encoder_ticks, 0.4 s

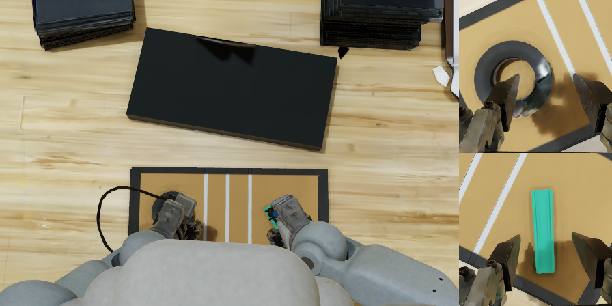R joints -60 42 -37 112 64 -41 42, 206 -121 72, 22 14 -97, 55 -84 0, 51. L joints 85 -56 13 -113 -44 42 -38, 211 95 78, 35 -14 -93, -36 -93 1, 52. Camera 86 -9 1443, 20 1 -98, 6 -100 0
1363,2528,1633,3326,2772,1576,2524,51,3010,1406,2190,767,1547,2526,1612,52

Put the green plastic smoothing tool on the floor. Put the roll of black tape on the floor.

1369,2534,1626,3311,2766,1581,2515,50,2997,1410,2205,782,1544,2512,1612,51
